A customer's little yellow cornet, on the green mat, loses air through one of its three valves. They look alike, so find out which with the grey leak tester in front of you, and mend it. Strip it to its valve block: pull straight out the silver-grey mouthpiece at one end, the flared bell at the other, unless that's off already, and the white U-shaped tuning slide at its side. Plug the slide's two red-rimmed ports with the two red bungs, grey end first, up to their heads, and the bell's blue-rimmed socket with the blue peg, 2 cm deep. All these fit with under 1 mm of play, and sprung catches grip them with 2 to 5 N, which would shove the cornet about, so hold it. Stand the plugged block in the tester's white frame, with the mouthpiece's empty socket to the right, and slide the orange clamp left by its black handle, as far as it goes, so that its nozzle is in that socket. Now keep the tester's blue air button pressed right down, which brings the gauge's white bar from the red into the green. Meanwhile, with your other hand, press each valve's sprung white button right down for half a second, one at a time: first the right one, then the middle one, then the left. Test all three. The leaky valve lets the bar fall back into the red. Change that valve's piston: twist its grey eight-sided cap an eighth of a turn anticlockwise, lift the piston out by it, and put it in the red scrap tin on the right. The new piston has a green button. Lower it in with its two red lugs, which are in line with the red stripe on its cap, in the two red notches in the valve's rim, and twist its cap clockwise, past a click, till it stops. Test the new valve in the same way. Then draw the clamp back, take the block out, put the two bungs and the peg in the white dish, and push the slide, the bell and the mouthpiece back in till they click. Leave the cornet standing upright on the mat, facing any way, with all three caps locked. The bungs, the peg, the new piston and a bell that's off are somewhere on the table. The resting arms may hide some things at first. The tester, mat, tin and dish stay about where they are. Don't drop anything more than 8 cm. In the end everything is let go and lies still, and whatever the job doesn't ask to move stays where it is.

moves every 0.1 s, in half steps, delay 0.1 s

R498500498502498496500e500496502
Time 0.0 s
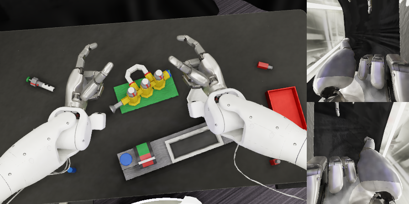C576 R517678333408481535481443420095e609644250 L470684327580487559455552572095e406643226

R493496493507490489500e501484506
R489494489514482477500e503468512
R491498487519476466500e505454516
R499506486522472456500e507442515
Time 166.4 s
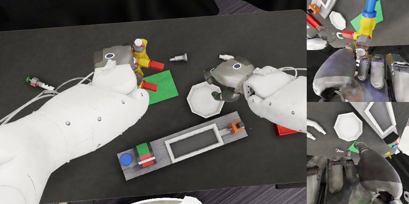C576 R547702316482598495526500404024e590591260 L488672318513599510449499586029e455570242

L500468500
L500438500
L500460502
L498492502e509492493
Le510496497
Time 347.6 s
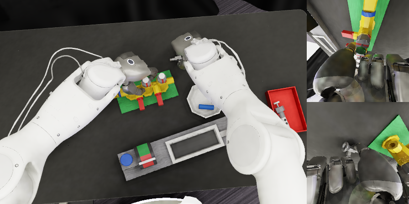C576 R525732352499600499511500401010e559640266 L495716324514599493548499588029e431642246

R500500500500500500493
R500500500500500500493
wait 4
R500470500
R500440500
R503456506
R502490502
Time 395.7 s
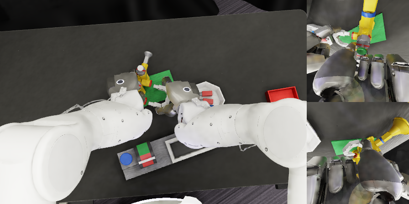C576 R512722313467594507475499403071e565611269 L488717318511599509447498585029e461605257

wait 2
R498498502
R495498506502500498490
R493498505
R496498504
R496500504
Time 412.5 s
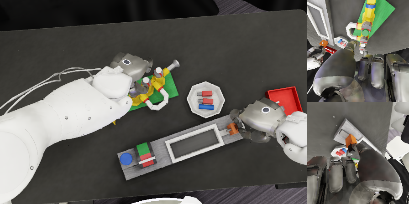C576 R567712289483598493536500407012e613595247 L495702322515599503505497600042e443600255

R508500503
R508500503
R506500503
hold
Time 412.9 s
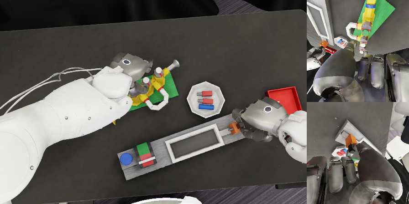C576 R568712290483598493536500407012e614596246 L495702322515599502505497600042e443600255

hold
hold
R500500500500500500520
R498500500500500500520
R498500500500500500512
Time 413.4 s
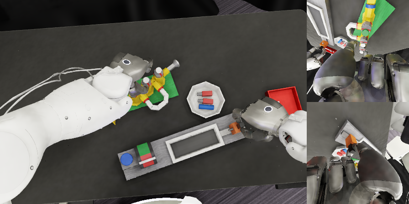C576 R568712290483598493536500407025e614595246 L495702322515599502505497600042e443600255

hold
R498480500
R498458500
R500452500500500500516
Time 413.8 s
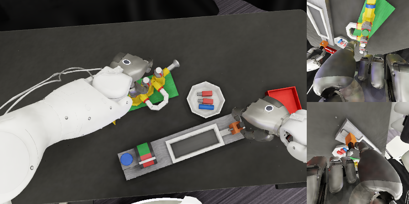C576 R568707290483598493536500407026e614593244 L495702322515599502505497600042e443600255

R500454500500500500516
R500474500500500500508
R500494498
hold
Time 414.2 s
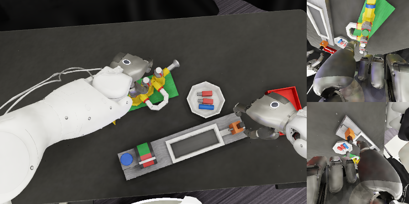C576 R568701290483598493535500406041e615587240 L495702322515599502505497600042e443600255

hold
hold
R519470492 L481470488
R540440483 L462440477
R546432484 L456430478
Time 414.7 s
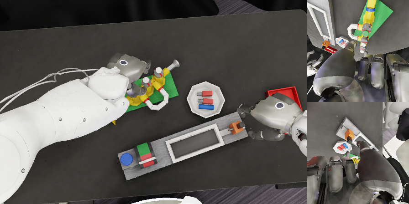C576 R573695288483598493536499407041e615583235 L491696319515599502505497600042e439594252

R546432484 L456432478
R546432482e463434463 L456432476
R546432482e410414498 L458430476
R527462492 L477460488
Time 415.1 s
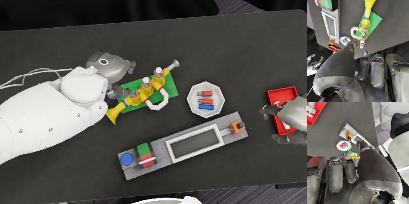C576 R583680284482598493535500406041e611572226 L481681314515599502505497600042e431584245

R506492499 L494492499
hold
hold
hold
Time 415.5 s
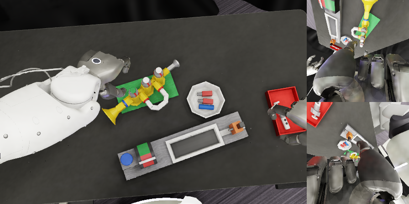C576 R583679284483598493535499406041e606567227 L481679314515599502505497600042e429581242

hold
hold
hold
hold
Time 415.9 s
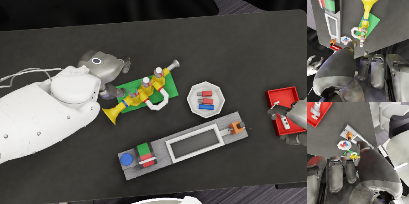C576 R583679284483598493535499407041e606567227 L481680314515599502505497600042e429581242

hold
hold
hold
hold
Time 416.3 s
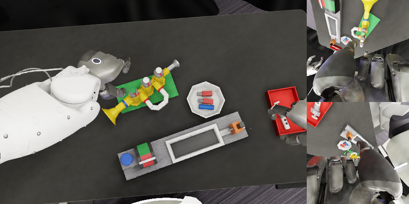C576 R583679284483598493536499407041e606567227 L481680314515599502505497600042e429581242

hold
hold
hold
hold
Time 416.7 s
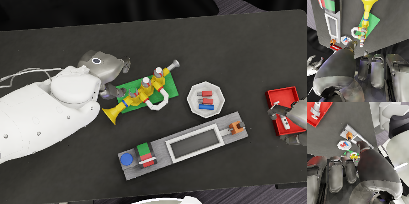C576 R583679284483598493536499407041e606567227 L481680314515599502505497600042e429581242

done
